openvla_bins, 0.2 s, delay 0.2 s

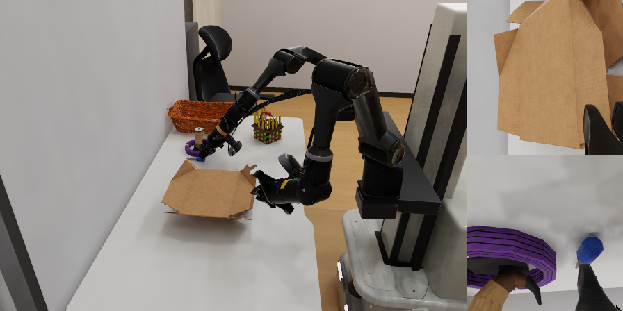R -113 -8 1468, -56 62 54, -29 47 -83, 30. L 67 102 1048, -53 11 84, 63 71 31, 16. Camera 758, 0 -87 -49

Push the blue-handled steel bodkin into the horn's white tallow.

126 131 130 128 128 128 78 128 128 128 128 128 128 42
